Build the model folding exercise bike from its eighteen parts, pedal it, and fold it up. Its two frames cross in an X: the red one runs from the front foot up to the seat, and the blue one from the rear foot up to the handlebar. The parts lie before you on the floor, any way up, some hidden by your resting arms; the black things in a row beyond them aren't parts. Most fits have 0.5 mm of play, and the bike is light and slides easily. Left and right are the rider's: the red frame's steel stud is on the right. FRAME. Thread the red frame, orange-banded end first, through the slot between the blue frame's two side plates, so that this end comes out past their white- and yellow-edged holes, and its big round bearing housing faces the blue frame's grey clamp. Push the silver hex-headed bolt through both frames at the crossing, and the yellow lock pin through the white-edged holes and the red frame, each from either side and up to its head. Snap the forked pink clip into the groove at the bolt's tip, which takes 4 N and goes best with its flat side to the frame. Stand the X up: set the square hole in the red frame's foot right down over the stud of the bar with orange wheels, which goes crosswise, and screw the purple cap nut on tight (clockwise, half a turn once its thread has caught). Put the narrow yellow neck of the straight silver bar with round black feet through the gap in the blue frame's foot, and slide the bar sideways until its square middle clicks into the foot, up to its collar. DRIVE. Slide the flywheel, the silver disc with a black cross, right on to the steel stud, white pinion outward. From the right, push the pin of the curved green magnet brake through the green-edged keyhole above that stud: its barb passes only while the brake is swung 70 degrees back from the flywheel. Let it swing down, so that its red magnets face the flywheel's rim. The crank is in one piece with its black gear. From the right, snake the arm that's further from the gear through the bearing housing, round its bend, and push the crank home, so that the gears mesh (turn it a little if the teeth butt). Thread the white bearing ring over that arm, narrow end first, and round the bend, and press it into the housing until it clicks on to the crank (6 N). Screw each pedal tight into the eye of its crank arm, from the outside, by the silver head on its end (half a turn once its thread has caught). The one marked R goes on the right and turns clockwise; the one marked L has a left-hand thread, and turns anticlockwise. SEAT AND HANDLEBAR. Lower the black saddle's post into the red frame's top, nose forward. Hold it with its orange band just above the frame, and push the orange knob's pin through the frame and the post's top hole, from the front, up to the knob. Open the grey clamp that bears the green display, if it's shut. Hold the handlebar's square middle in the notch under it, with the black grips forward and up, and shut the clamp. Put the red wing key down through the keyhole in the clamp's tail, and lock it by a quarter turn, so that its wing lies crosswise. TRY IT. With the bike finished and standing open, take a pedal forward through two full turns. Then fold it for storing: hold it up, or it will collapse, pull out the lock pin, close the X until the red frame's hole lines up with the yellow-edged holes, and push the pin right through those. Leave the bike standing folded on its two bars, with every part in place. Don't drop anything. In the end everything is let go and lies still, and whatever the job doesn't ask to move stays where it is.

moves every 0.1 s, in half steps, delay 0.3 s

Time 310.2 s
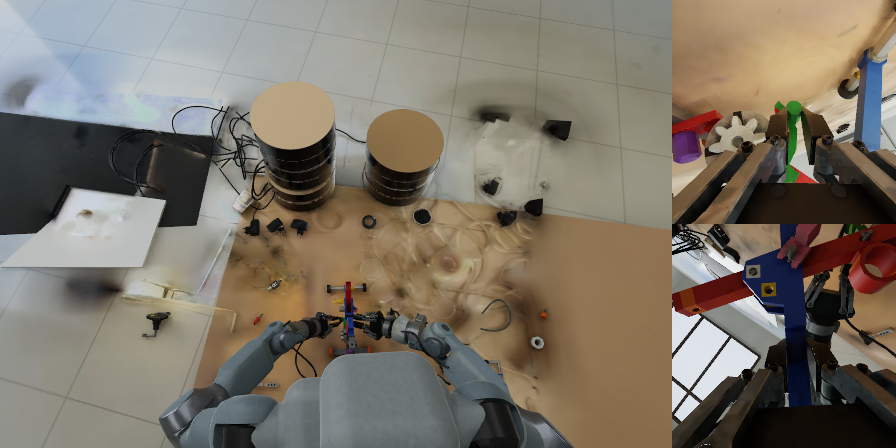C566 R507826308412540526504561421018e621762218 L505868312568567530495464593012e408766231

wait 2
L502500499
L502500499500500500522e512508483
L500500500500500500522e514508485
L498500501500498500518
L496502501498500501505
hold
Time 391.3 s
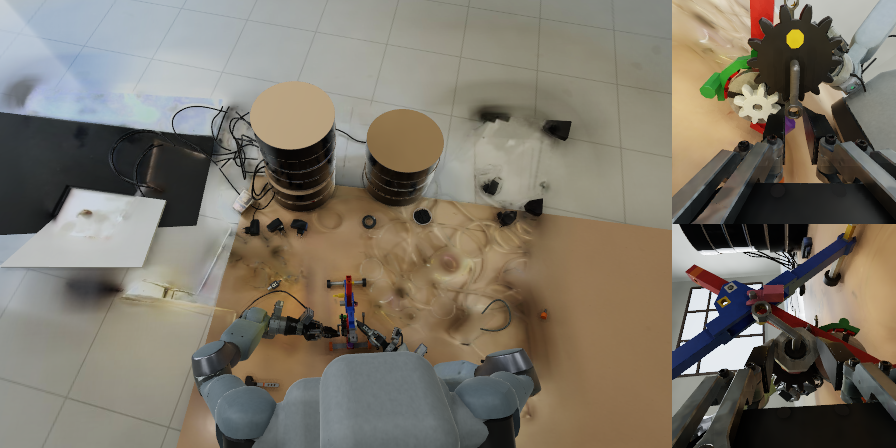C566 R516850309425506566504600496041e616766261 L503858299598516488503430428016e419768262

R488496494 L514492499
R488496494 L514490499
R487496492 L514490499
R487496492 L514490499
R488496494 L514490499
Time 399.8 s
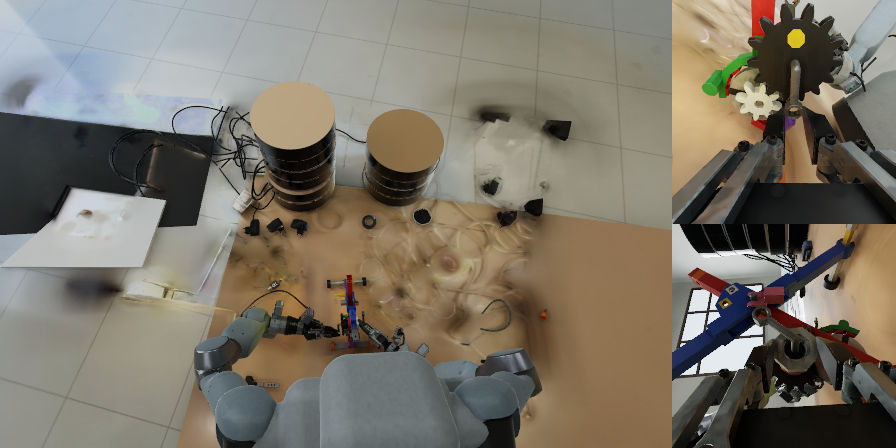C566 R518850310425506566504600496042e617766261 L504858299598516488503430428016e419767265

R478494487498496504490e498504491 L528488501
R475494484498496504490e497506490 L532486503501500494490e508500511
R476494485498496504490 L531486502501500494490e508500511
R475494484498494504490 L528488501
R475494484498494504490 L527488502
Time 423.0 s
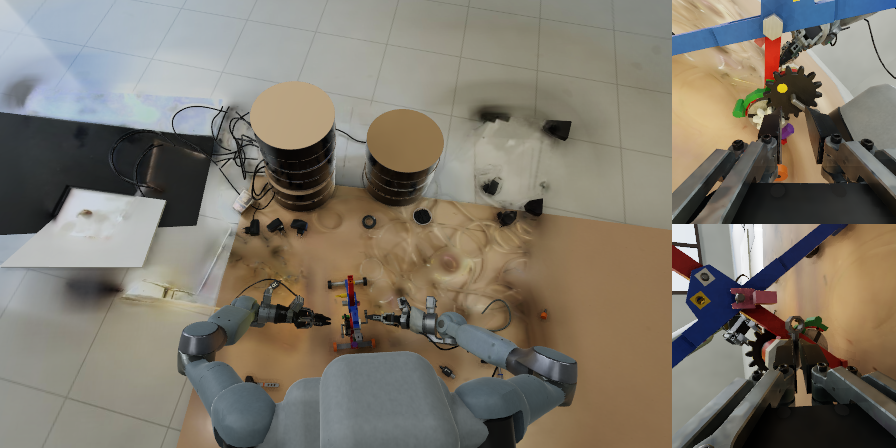C566 R524851314409538516538592502007e632753257 L495848309598517490504431427021e410756273

R500496503 L436514525513490518512
R500496503 L437516522513492518508
R500498503 L440514523513492518500
R500498503 L438516524513490520500
R500498503 L438514521512490519500
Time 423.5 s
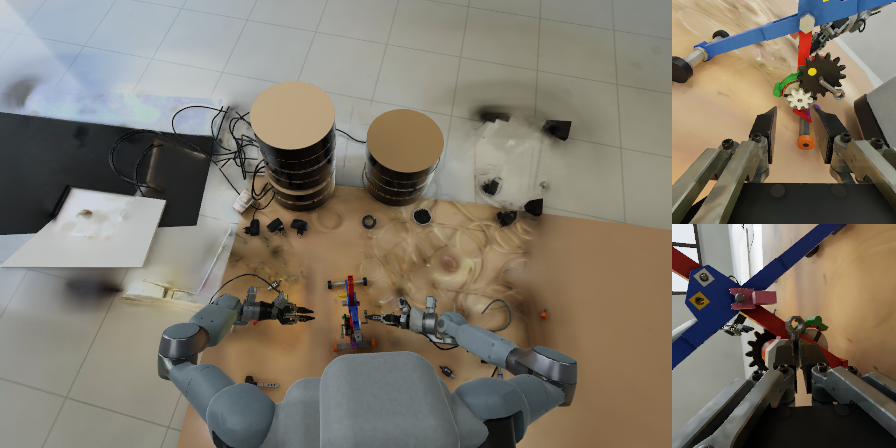C566 R524851314409538516538592502007e632753257 L478852315595532499520441422032e401749271

R500498503 L440514523512492516500
R500498503 L438516524513492518500
R500498503 L436516525512490519500e478482477
R500498503 L437514522512490519500e478484474
L436516525513490518500
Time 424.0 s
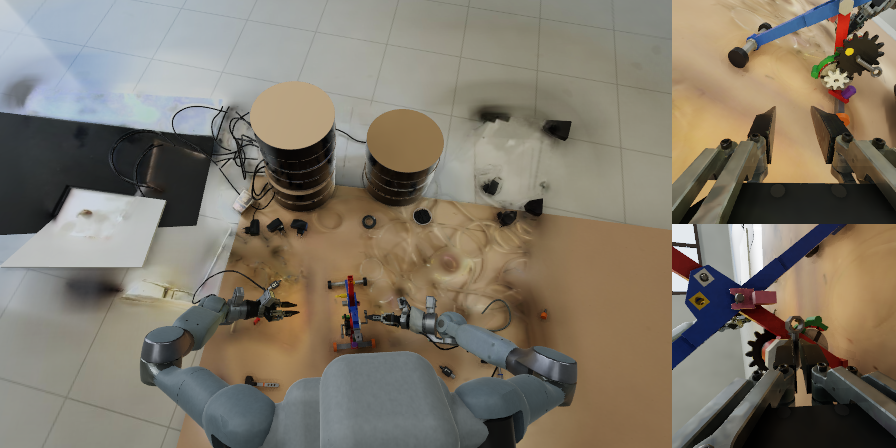C566 R524851314409538516538592502007e632753257 L463856322588547512535455418032e395742268

L438514521513492518500
L437516522512490519500
Re503494510 L435516524513490520500
Re503494510 L440516523512492519500
L438514521510492517500
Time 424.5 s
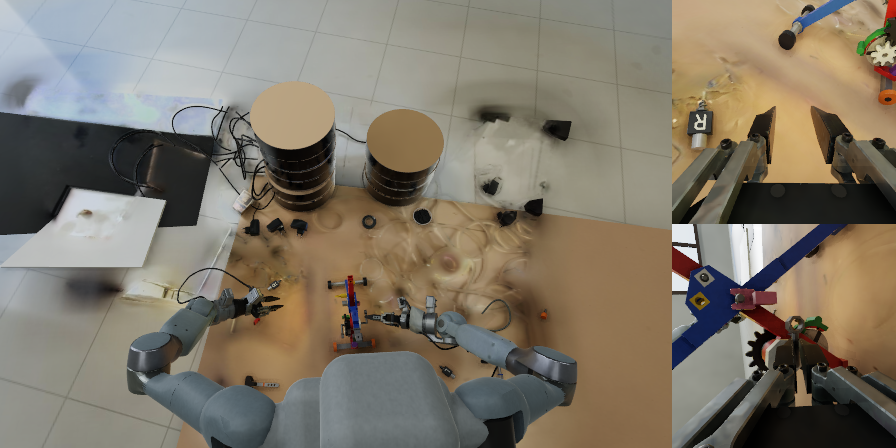C566 R524851314409538516538592502007e632753258 L447861329577559525549472417032e390738263

L438514521512490516500
L443514518512492516500
L459514508507494512500
L480518510503496508500
L491522512502498506500
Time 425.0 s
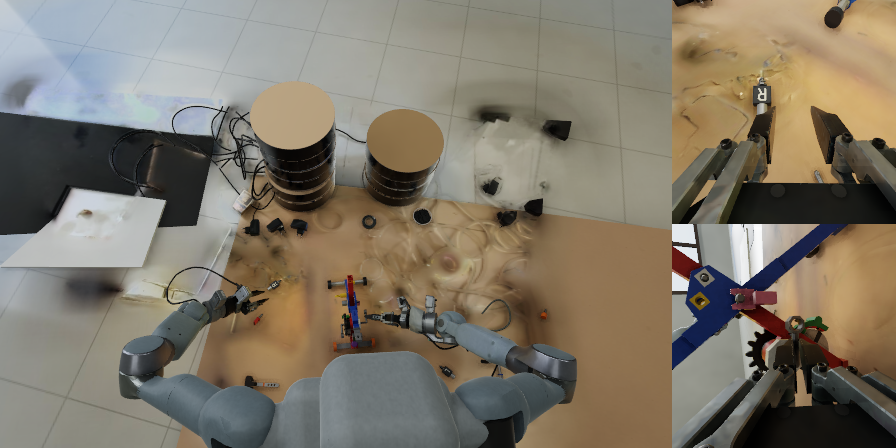C566 R524851314409538516539592502007e632752259 L432864336564566539559490420032e388736261

L497522510e510522497
L498518507501498504500e508518494
L493514508
L499512506
L500514507501500502500
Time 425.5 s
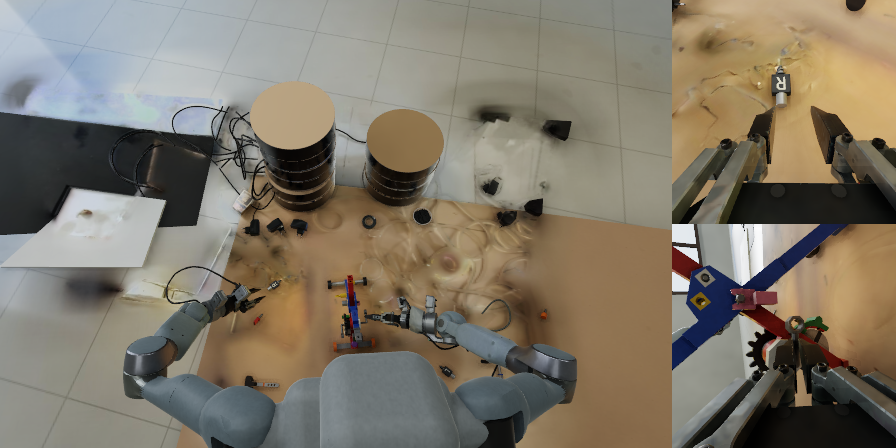C566 R524851314409538516538592502007e632752259 L428868339559569543561497421032e389738262

L496514508502498503500
L496512505
L497506500
L498502497
hold
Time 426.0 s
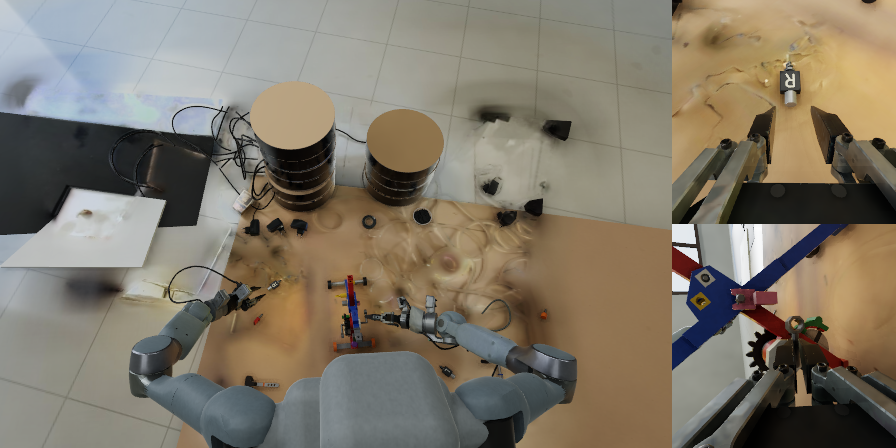C566 R524851314409538516538592502007e632752259 L428871342557569545562499422032e391740262

hold
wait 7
L509514508501500502492
L515524514500498503492
L519526516498498501495
L512518509
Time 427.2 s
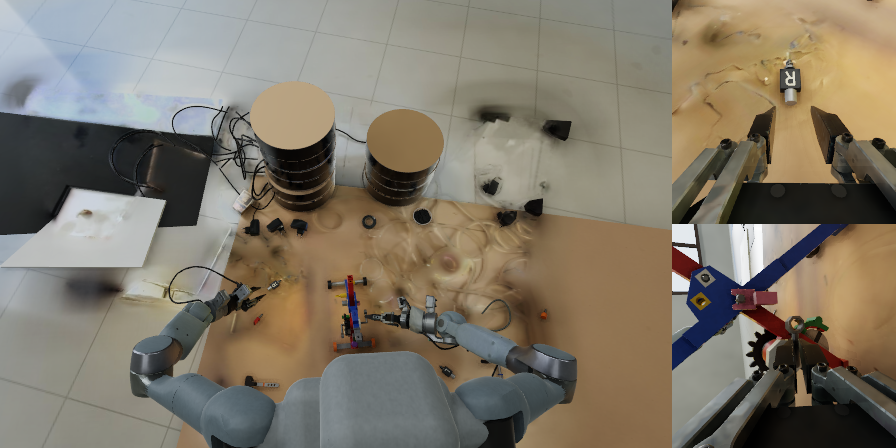C566 R524851314409538516538592502007e632752259 L427872342556569545562500422032e392741262

L506516508
L508514507
L510512507
L508510507
L508510507
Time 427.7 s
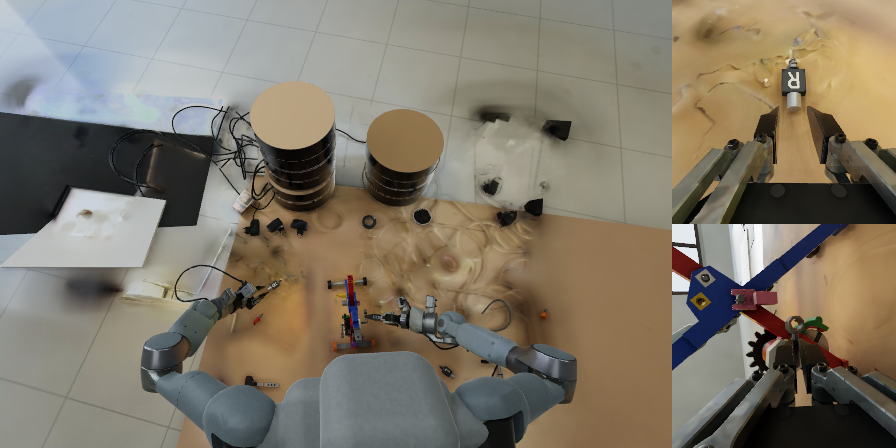C566 R524851314409538516538592502007e632752259 L431877345555570545563500422026e395745265

L510512507
L509508506
L505506504
hold
hold
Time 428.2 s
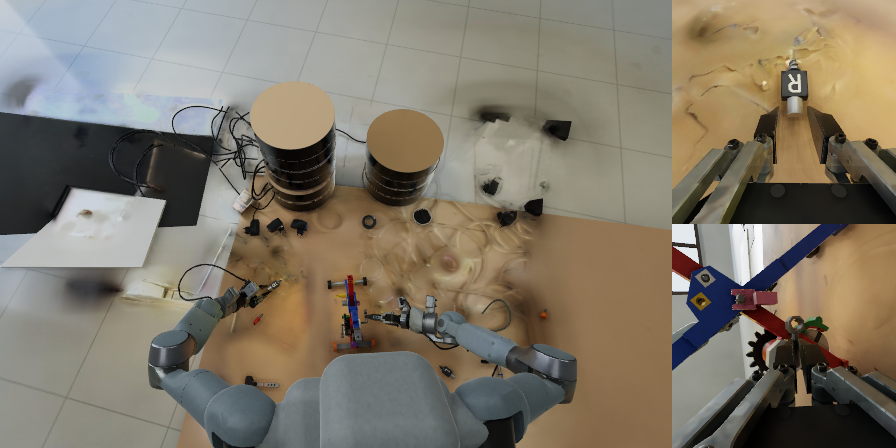C566 R524851314409538516538592502007e632752259 L433879346555570545563500422026e398748266

L503500500500500500474
L504500502500500500474
L503500500500500500484
L503500500500500500487
L503500500500500500487
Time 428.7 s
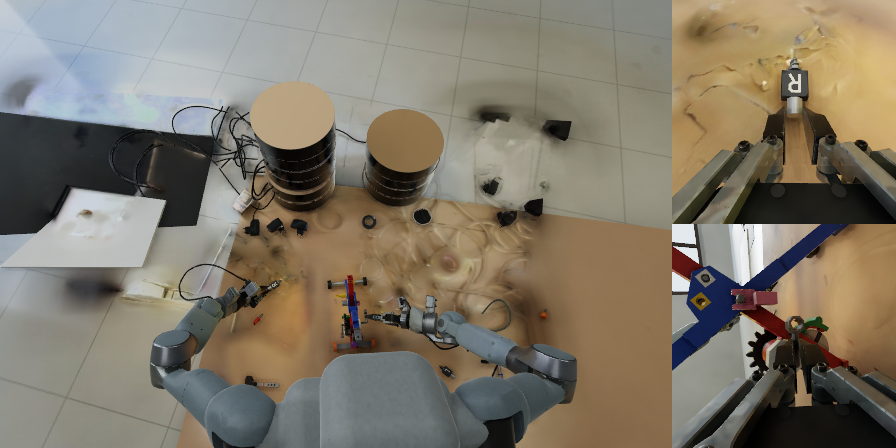C566 R524851314409538516538592502007e632752259 L433880346555570545563500423014e399748267

L500500500500500500487
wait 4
L500454500
L500406500
L528404481491508494490
L564432455479518488490
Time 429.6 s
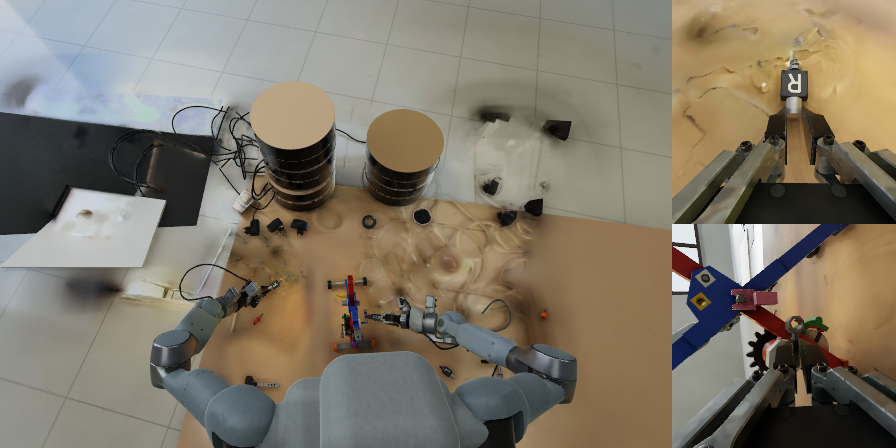C566 R524851314409538516538592502007e632752259 L433879346555570545563500423013e398747266

L572462443475520486490
L554474449476516488490
L540486460481512492490
L540486460481512492490
L547486452477516490490
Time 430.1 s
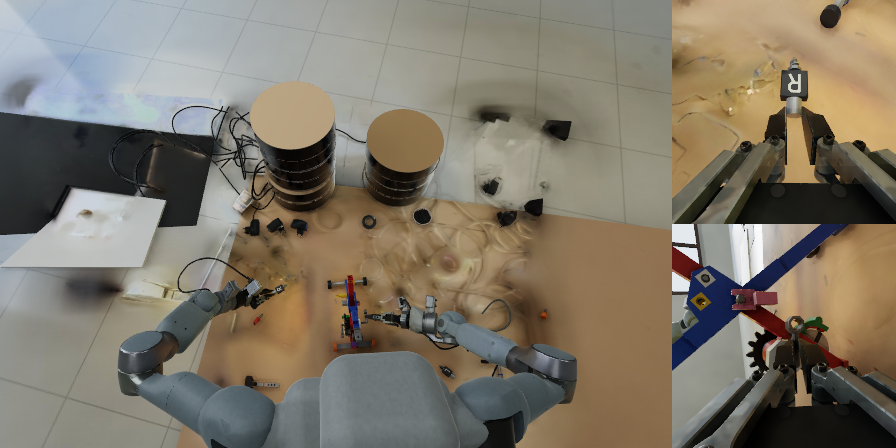C566 R524851314409538516538592502007e632752259 L442863337563572528555484418013e388734264

L544486462481514492490
L541488464482512493490e508510507
L544486452478514491490e509512508
L544486459481512492490
L543488460481512492490
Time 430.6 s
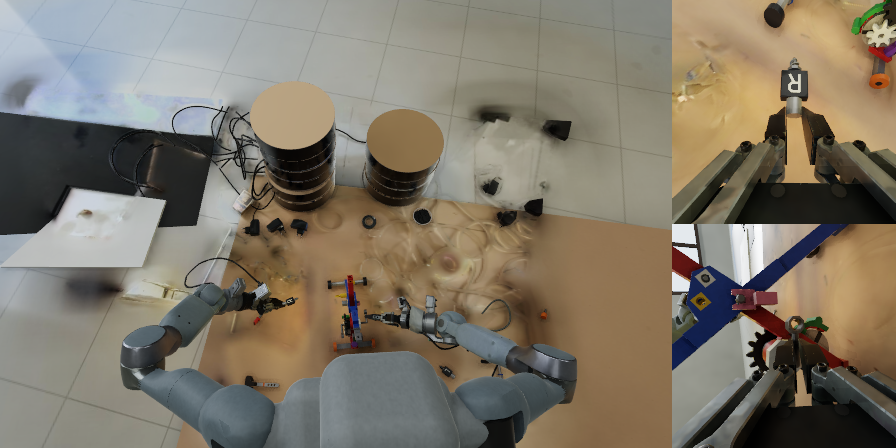C566 R524851314409538516538592502007e632752259 L452860325571570507543465416013e389734267

L545484454477516490490
L540488460480514493490
L537490462481512494490
L542486453478514491490
L542488459481512492490
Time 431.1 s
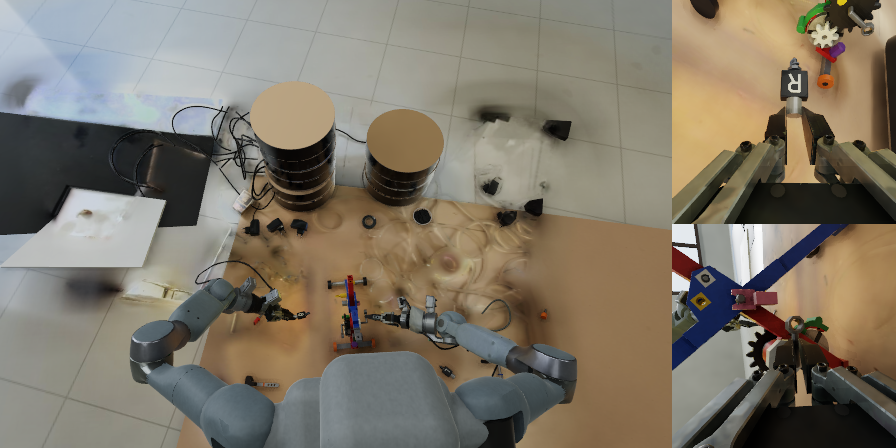C566 R524851314409538516538592502007e632752259 L463856312576563484528446421013e393737270

L538490461480512493490
L538488457478514491490
L538490461481514492490
L535494476488508497490
L533498488492504499490
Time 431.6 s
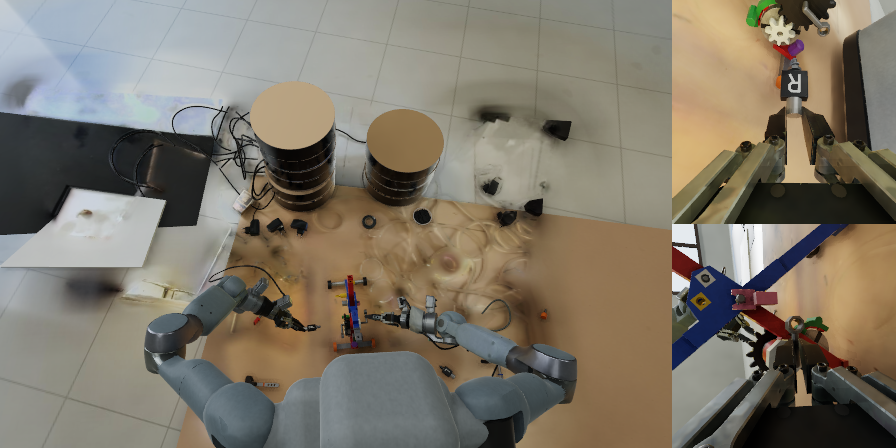C566 R524851314409538516538592502007e632752259 L474853301577553464515431430013e398740275

L532498493
L528498494496502498490
L521498494
L518498494
L516498495497502500490
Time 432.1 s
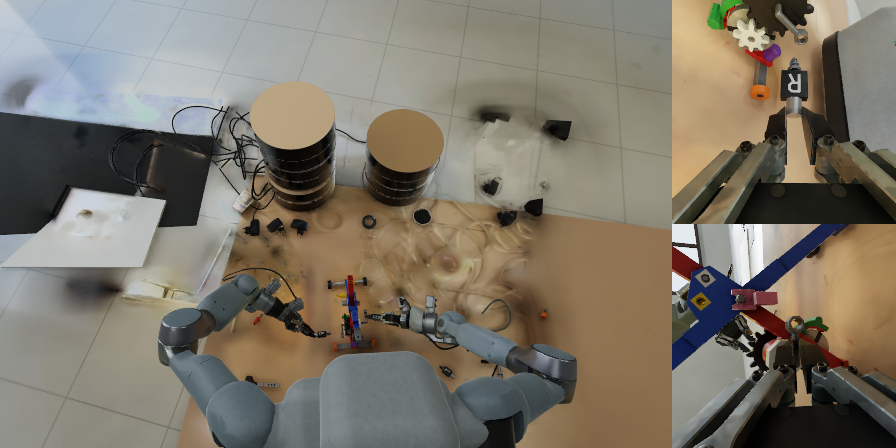C566 R524851314409538516538592502007e632752259 L482852296576547455508424435013e403744279

L518498494
L518498497497502500490
L512498496
L509498498
Le504496509
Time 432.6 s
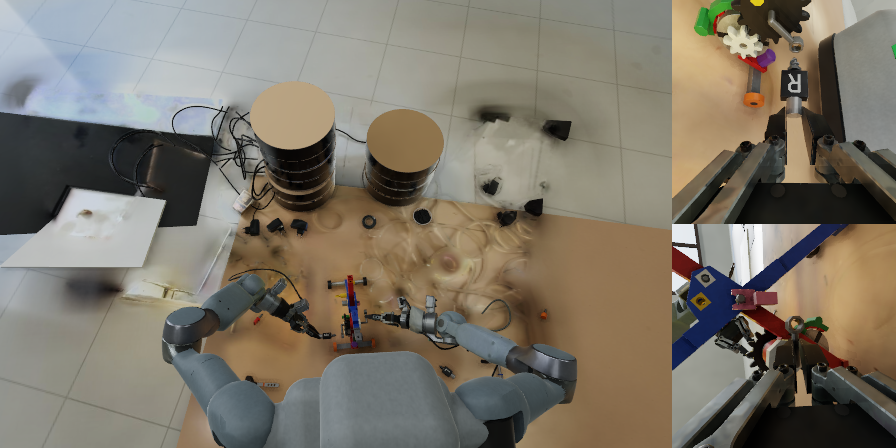C566 R524851314409538516538592502007e632752259 L486851295576545453507423437013e405745280

hold
hold
hold
hold
hold
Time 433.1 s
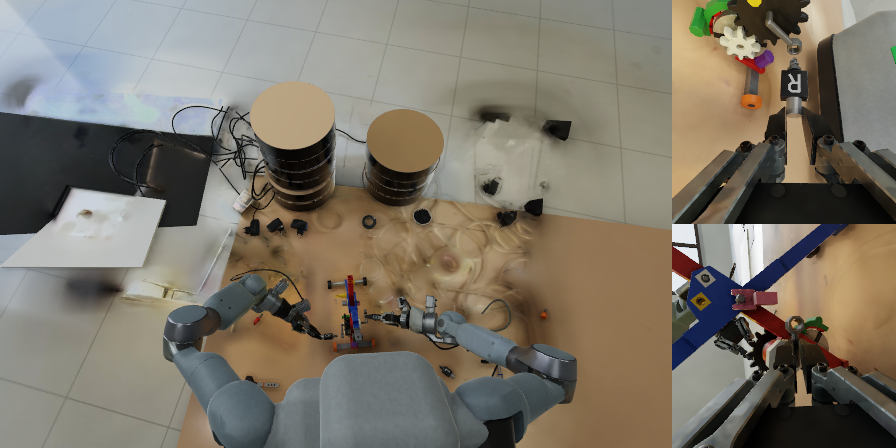C566 R524851314409538516538592502007e632752259 L487851294576545453507422437013e406745281

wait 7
L503500498
L508500497498498501490
L509498496497498502490
L511498494495498504490
L509498496
L509500498
L507500500
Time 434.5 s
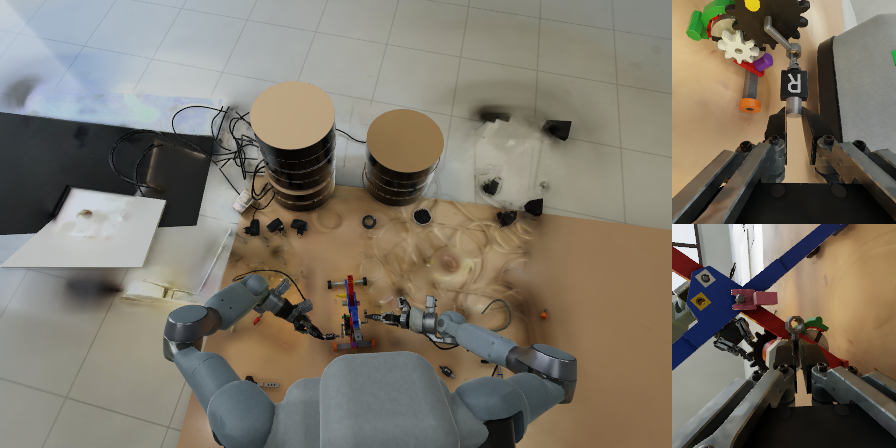C566 R524851314409538516538592502007e632752259 L489851294576545453508422438013e406744281

hold
hold
hold
hold
hold
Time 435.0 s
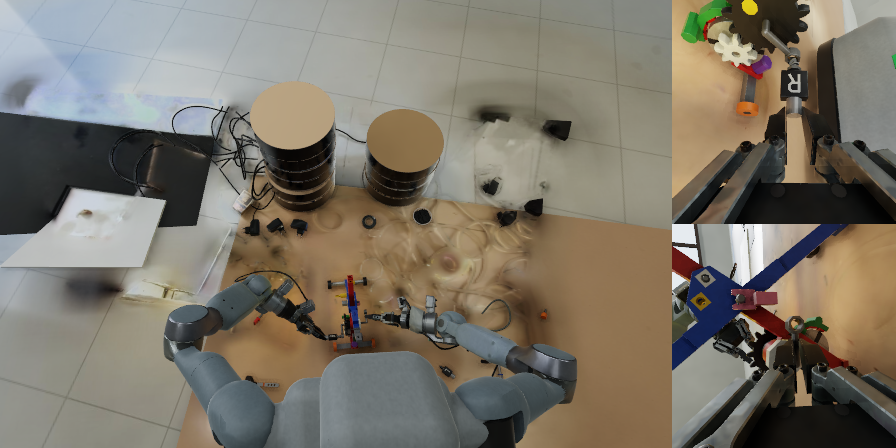C566 R524851314409538516538592502007e632752259 L491851294576545453509421439013e406745282

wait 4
L498500501498498501490
L500500503
L501500502
L503502500
L504500499
L506500501
L506500501
L506500501
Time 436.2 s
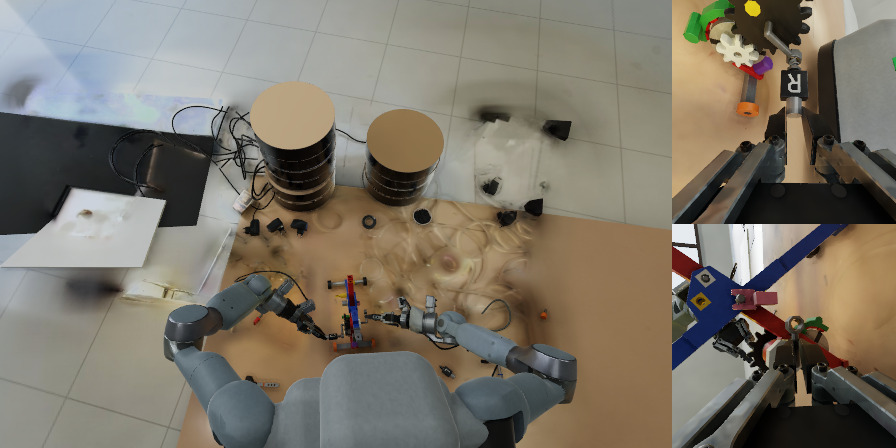C566 R524851314409538516538592502007e632752259 L491851294576546453510421439013e406745282

hold
hold
hold
hold
hold
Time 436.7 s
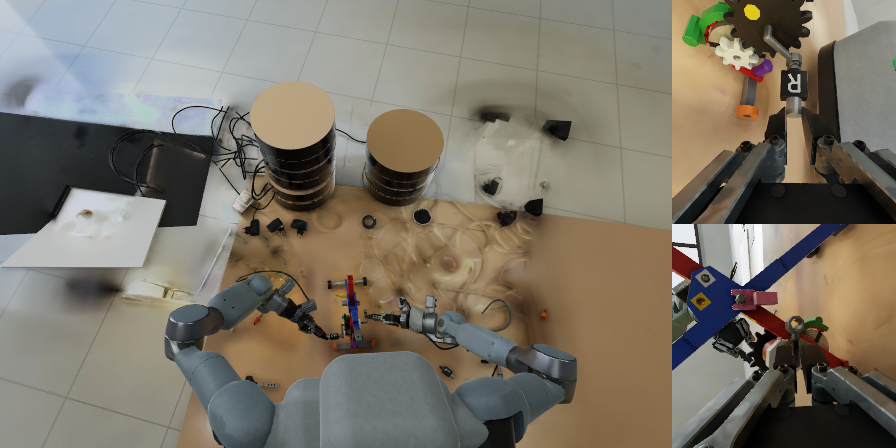C566 R524851314409538516538592502007e632752259 L493851294576546453510421439013e405744281

L503500500
L503500500515502504490
L501500502531502504490
L501496502540500503490
L503496500540500503490
L503496500538502504490
L503496500538502504490
L502496499538500504490
L503496498537500502490
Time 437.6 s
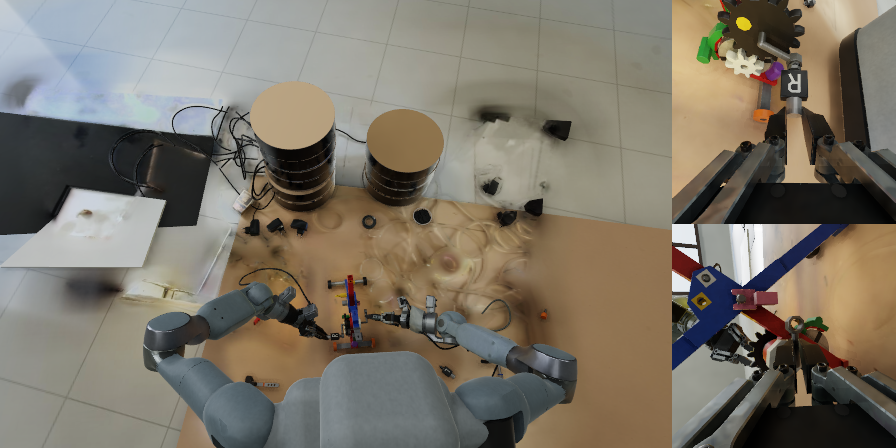C566 R524851314409538516538592502007e632752259 L493851295573560468512442420013e396738275

L503496498537500502490
L503496498537500502490
L502496496537500502490
L502496496538500504490
L502496496537500502490
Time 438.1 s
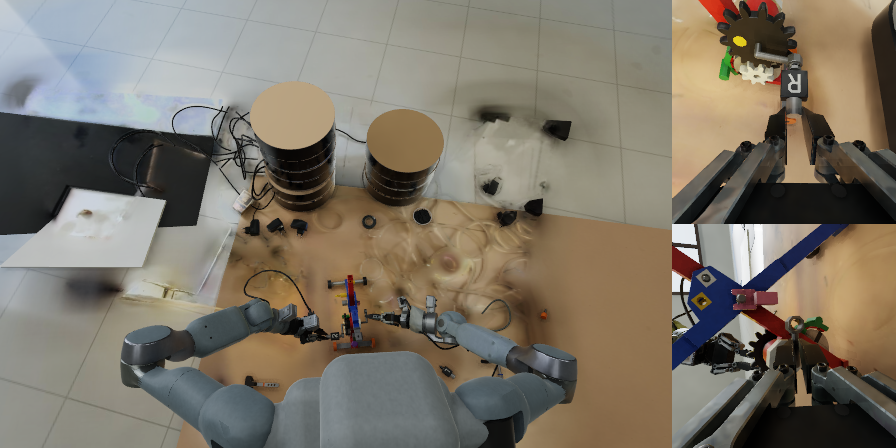C566 R524851314409538516538592502007e632752259 L493851295571570490513473404013e389732267

L502496496537500502490
L502498496537500502490e491504464
L502498496537500502490e494508465
L502498496537500502490
L502498496535500504490
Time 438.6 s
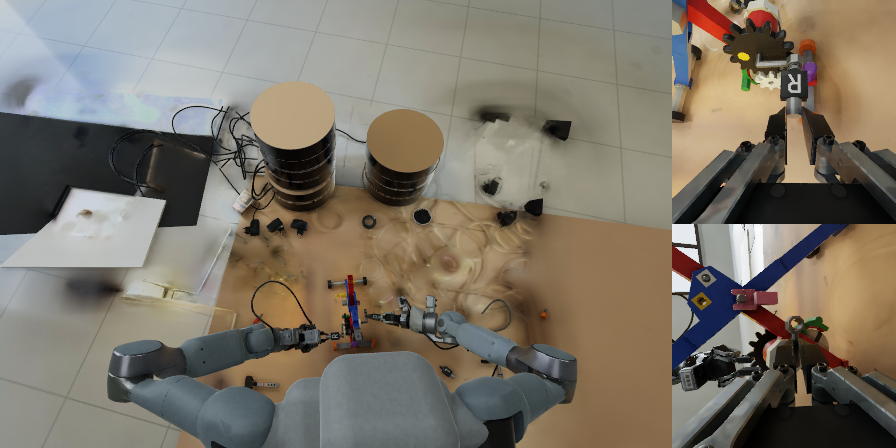C566 R524851314409538516538592502007e632752259 L493851296568572515513509401013e385731259

L501498494535500504490
L501500494537500502490
L502500496537500502490
L502502496535500504490
L502502496535500504490
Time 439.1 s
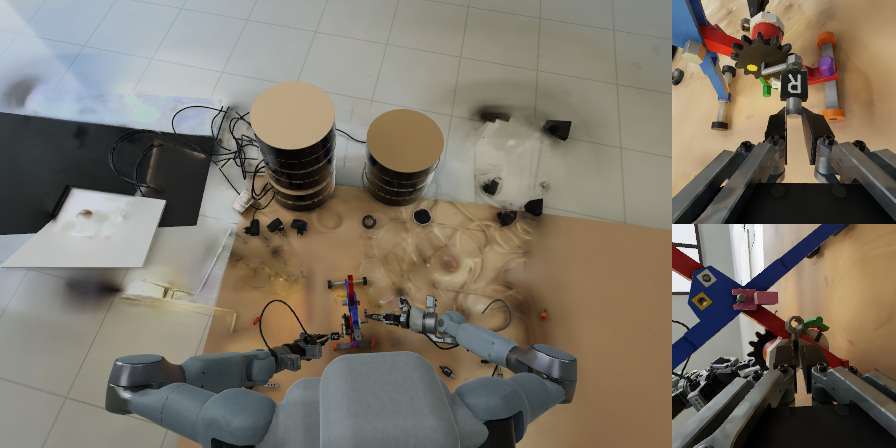C566 R524850314409537516538592502007e632752259 L493850296566565539511543410013e385734253

L500502497537500502490
L500502497537500502490
L500502497536500505490
L500502497520502503490
L500504497
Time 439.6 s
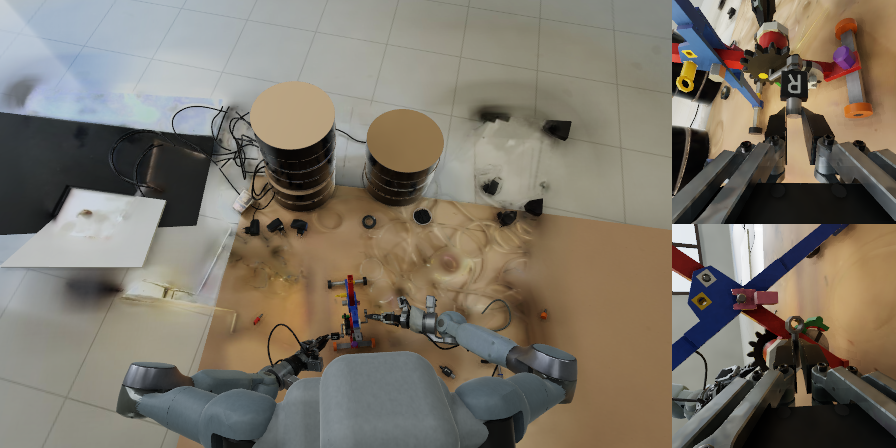C566 R524850314409537516538592502007e632752259 L493850296564549559509571430013e388741250

Le500502490
Le500502490
hold
hold
hold
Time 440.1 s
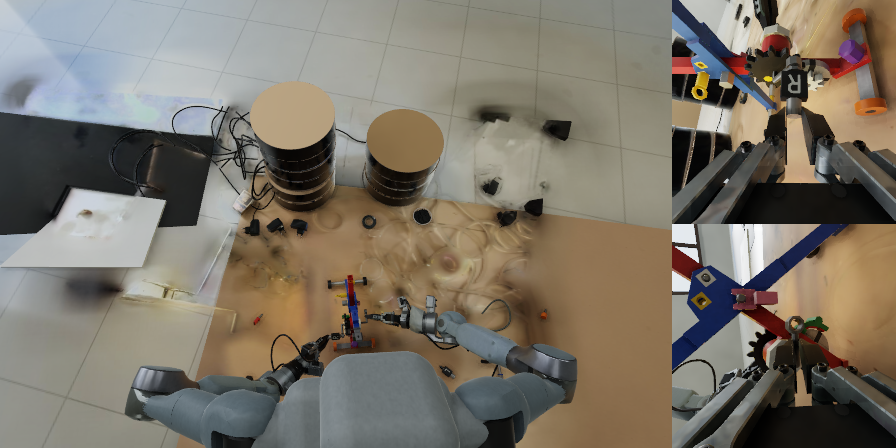C566 R524851314409538516538592502007e632752259 L494850296563543565508579440013e391746249

hold
L500500500
L500500500498500501516
L500500500500500500516
L501500502500498500513
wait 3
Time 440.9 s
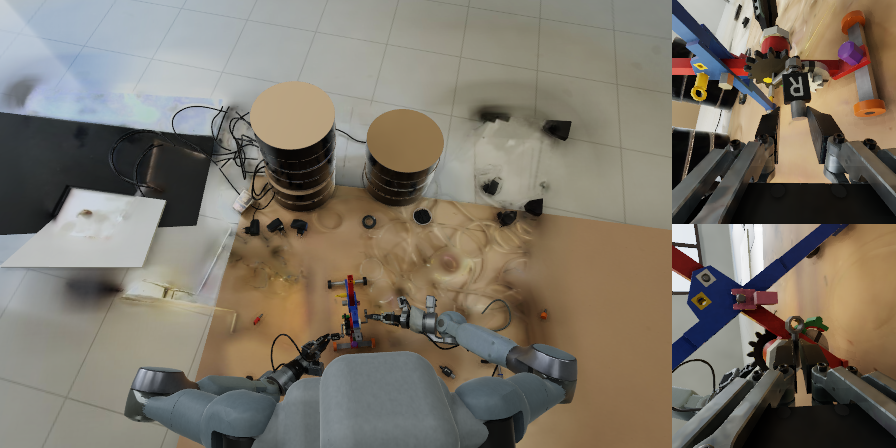C566 R524851314409538516538592502007e632752259 L494850296564543564508579439026e390746248

hold
L500502500487504492500
L500502500475508486500
L494500509472508486500
L497502510469508486500
L499502508469508486500
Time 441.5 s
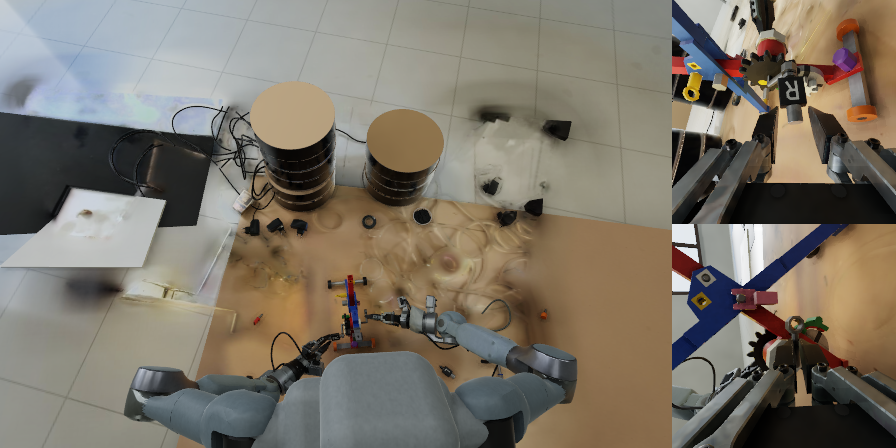C566 R524851314409538516538592502007e632752259 L495850295566545560510574433028e390745249

L497502512471506484500
L497504510471506484500
L496504508470506487500
L495504506469506488500
L498502507469506488500
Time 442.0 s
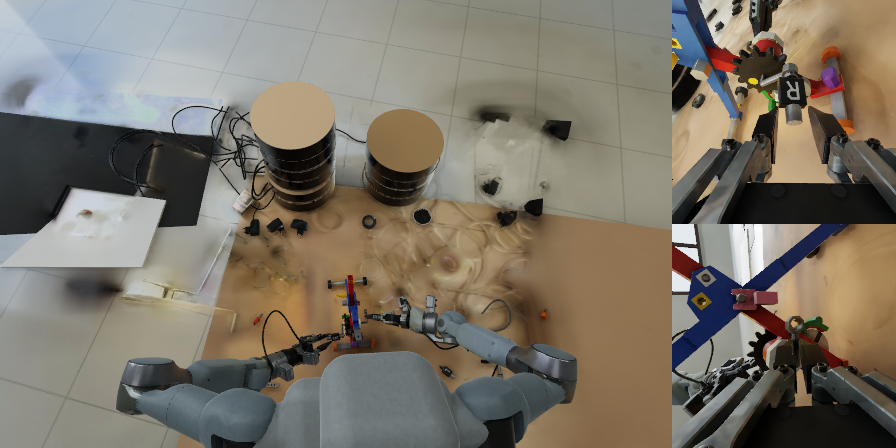C566 R524851314409538516538592502007e632752259 L495851295577549540514549414028e388739253

L496500508468506491500
L496500508468506491500
L496500508468506491500e507506512
L495502506468506491500e511512512
L494502509468504491500
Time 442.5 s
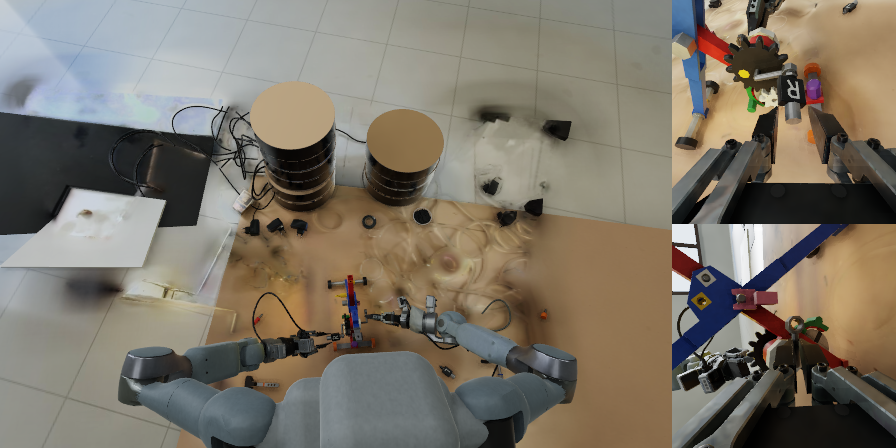C566 R524851314409538516538592502007e632752259 L495852295584550520513518402028e388738258

L495504506468504491500
L494502509468504494500
L492504506466504498500
L493506508466504498500e520520517
L493506508466504498500e525524516
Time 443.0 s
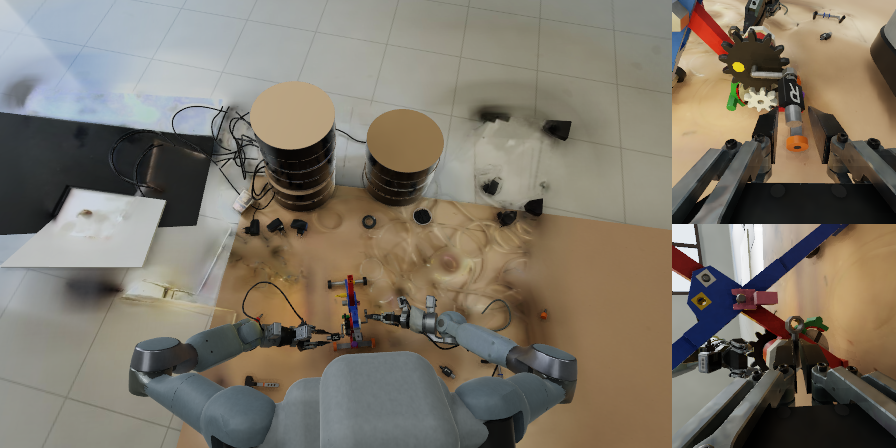C566 R524851314409538516538592502007e632752259 L496852295589545501508485401028e392741263

L493506508466502498500
L492506506466504498500
L493506508466504498500
L493506510466504498500
L492506509481502502500
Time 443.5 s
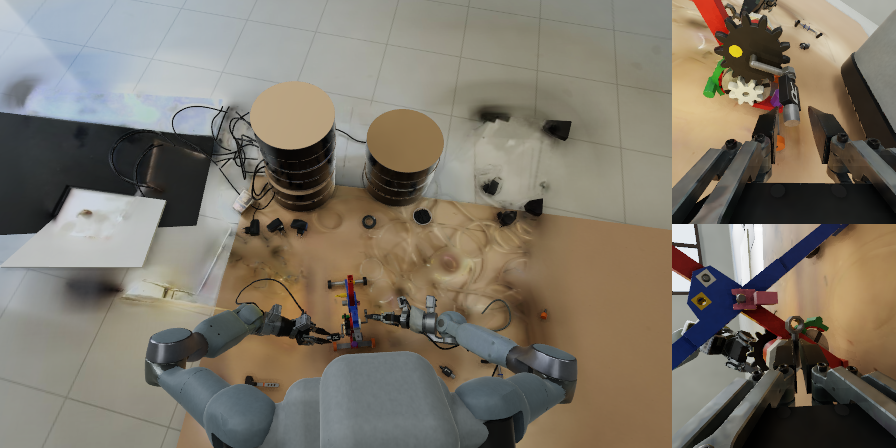C566 R524851314409538516538592502007e632752259 L496852294590539482503453412028e398746268

L491508512
L494504505501498502471
L494504502500498500471
L494502502500500500482
L494504502501500502487
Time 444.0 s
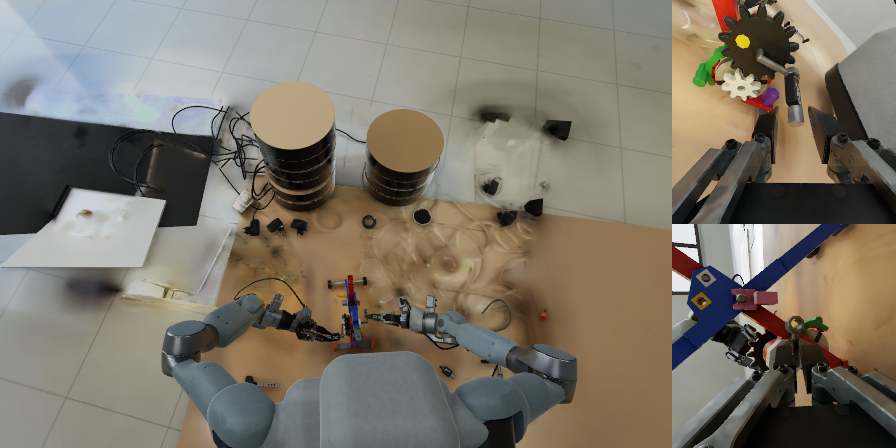C566 R524851314409538516538592502007e632752259 L496852295590534473500438421023e404750273

L495504504501500502487
L497502502501500502487
L497502502
L497502502
L495502504
L495502504
L497502502
L497502502
L497502502
L497502502
L497502502
L497502502
L497502502
L497502502
hold
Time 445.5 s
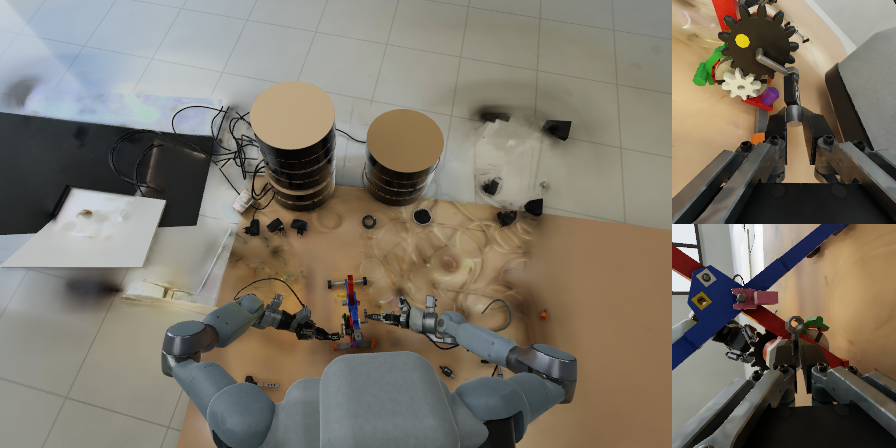C566 R524851314409537516538592502007e632752259 L496852295590533473500438421013e403749273

L496498501498500511490
L496492501497500522490
L498490501515500516490
L500494500533500508490
L500496497537500502490
L500496497537500502490
L500496497537500502490
L502496496537500502490
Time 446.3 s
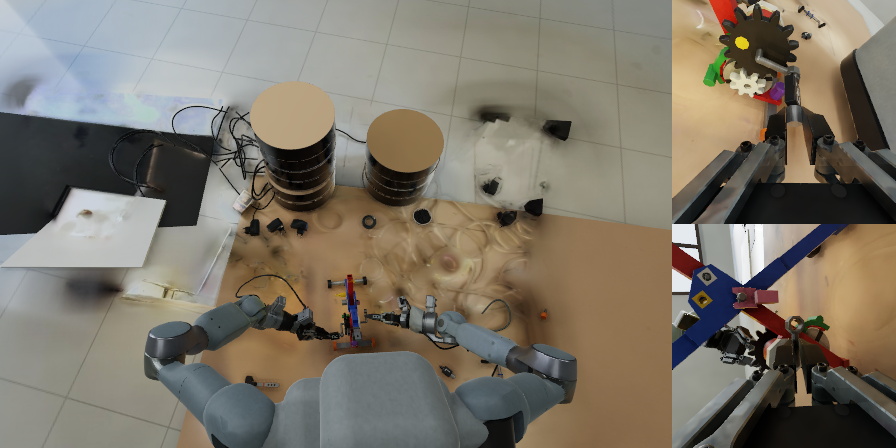C566 R524850315409537516538592502007e632752259 L495852296586547480507451413013e396742271

L502496496537500502490
L501496494537500502490
L501496494537500502490
L501496494535498504490e484498462
L501496494534498502490e487500462
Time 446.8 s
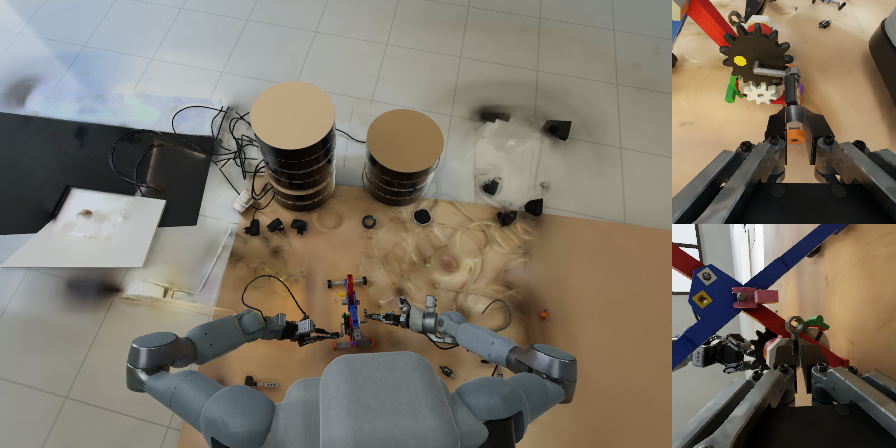C566 R524850314409537516538592502007e632752259 L495852297584554498507485401013e390737264

L501496494536500501490
L501498494537500502490
L502498493535500504490
L502498493535500504490
L501498494534500502490
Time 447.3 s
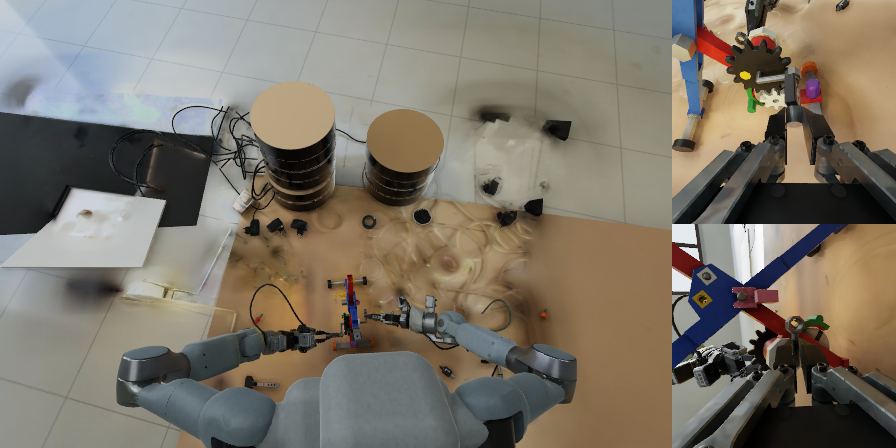C566 R524850314409537516538592502007e632752259 L495851297582554518508521402013e387737257

L501500492534498502490
L501502494537498502490
L501502494537500502490
L501502494535500504490
L502502496535500504490
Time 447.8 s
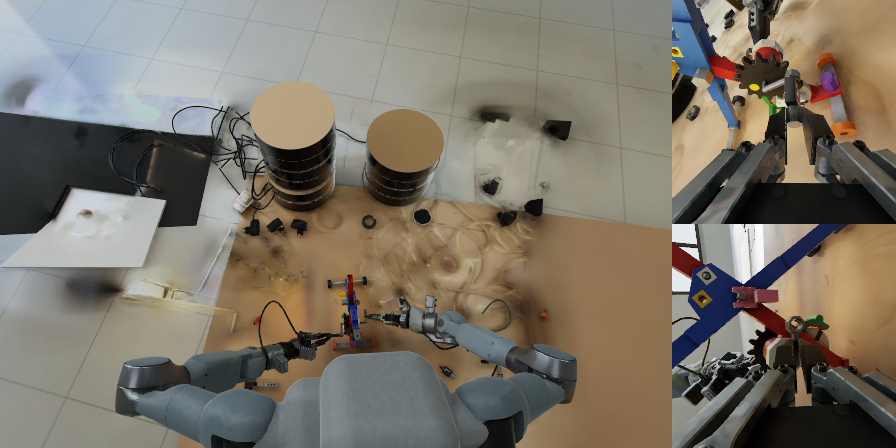C566 R524850314409537516538592502007e632752259 L495850297581547536507554416013e387739252

L502504496535500504490e516532478
L499504496537498502490e519534476
L499504496537498502490
L500504497535500504490
L500504497535500504490
